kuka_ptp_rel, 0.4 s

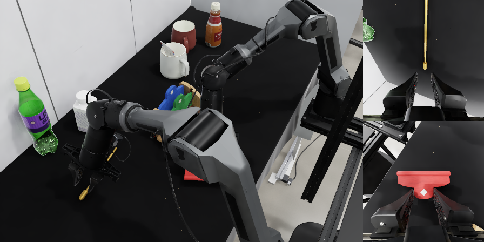R joints 47 119 -82 36 51 -90, 213 90 37, -24 48 -84, 90 44 0, 43. L joints -11 114 -86 25 57 59, 440 307 56, 22 31 -93, -96 -11 -27, 30. Camera -2 635 787, 33 -61 -72, -88 -48 0

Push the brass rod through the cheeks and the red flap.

R: PTP_REL {A1 1.63, A2 -3.51, A3 -2.15, A4 -10.70, A5 3.06, A6 5.41}
R: GRIP(0.0)
L: GRIP(30.2)
